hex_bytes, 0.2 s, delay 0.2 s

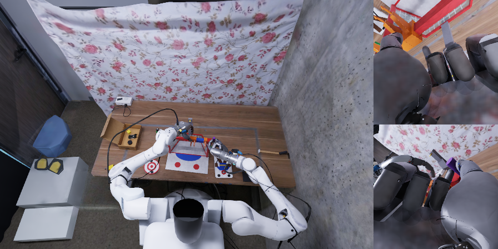R 165 1154 668, -14 -2 99, 99 -1 14, 10, tips -35 -152 231, -37 -171 232, -13 -139 139, 5 -144 129, 24 -149 124. L 13 1161 696, 25 96 -10, 5 9 99, 43, tips -60 141 226, -58 193 226, -25 148 130, -6 152 122, 13 163 111. Camera 1426, -1 82 57, 100 1 0

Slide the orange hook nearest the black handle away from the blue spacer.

800800800800800800FFF800800800800800800800800800800800800800800800805800803800800800FFF83D8747DB82F7917E8800800800800800800800800800
